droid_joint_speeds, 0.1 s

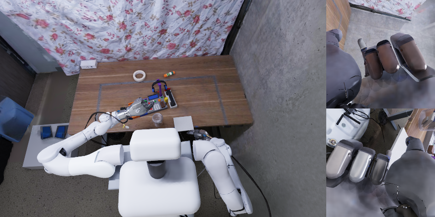R joints -115 -24 23 -140 22 -40 19, 255 -223 50, 21 90 -37, -30 42 86, 41, tips -48 -130 238, -48 -182 242, -20 -140 138, -1 -142 133, 16 -149 128. L joints 87 85 -1 -136 86 10 35, 389 52 305, 86 -35 -38, 4 -69 72, 33, tips -86 140 213, -85 186 218, -43 152 124, -25 150 119, -8 162 112. Camera -192 -21 1305, 47 -1 -88, -6 -100 -1

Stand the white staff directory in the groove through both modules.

[0.09, 0.43, 0.04, -0.02, 0.34, -0.36, -0.17, 0.58, 0.000, 0.000, 0.000, 0.000, 0.000, 0.000, 0.000, 0.000, 0.000, 0.000, 0.000, 0.000, 0.000, 0.000, 0.000, 0.00, 0.00, 0.00, 0.00, 0.00, 0.00, 0.00, 0.63, 0.000, 0.000, 0.000, 0.000, 0.000, 0.000, 0.000, 0.000, 0.000, 0.000, 0.000, 0.000, 0.000, 0.000, 0.000]
